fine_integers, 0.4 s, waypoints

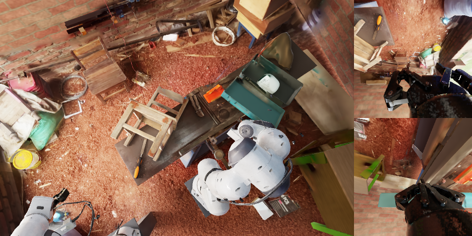R 163 -722 134, 13 -47 -87, 96 27 -1, 0. L 351 335 438, 48 0 -88, 1 100 1, 88. Camera 106 -148 1389, 25 -16 -95, -54 -84 0
16350,-72181,13427,16293,21562,-4334,8,35093,33499,43813,130,26447,95,8760

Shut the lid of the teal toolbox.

16756,-72709,12957,16172,21475,-4308,34,35093,33499,43812,130,26447,95,8760
